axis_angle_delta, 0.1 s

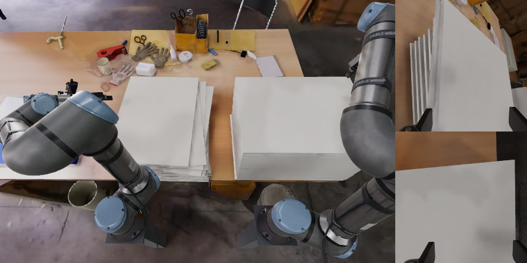R 482 -616 393, 1 21 -98, -5 -98 -21, 88. L 506 436 220, 43 -75 -50, -6 -57 82, 88. Camera -153 -11 1030, 52 3 -85, 1 -100 -2

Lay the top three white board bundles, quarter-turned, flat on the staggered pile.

done
